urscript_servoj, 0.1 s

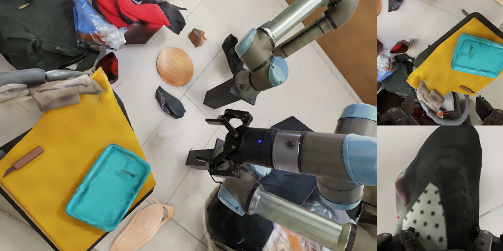R joints -27 -30 144 -205 -90 -67, -19 -532 104, 0 0 -100, 75 66 0, 71. L joints 73 -127 111 -103 -82 -15, 367 266 776, 49 0 -87, -2 100 -1, 88. Camera 603 389 1247, -36 -27 -89, -86 -28 43
servoj([-0.4712, -0.5160, 2.5168, -3.5845, -1.5776, -1.1729]) # right
rq_move(49) # right
servoj([1.2794, -2.2248, 1.9414, -1.7892, -1.4390, -0.2684]) # left
rq_move(0) # left

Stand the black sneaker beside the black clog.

servoj([-0.4113, -0.5728, 2.5934, -3.6038, -1.5768, -1.2946]) # right
rq_move(163) # right
